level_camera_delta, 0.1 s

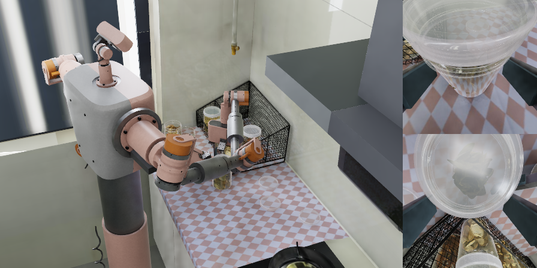R 100 1215 1610, 1 100 1, -93 0 37, 76. L 61 1262 1578, 81 57 14, 17 0 -99, 77. Camera 1354, 0 56 83, 100 0 0

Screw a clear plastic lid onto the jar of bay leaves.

R502501500499509501494 L500500500500500500493
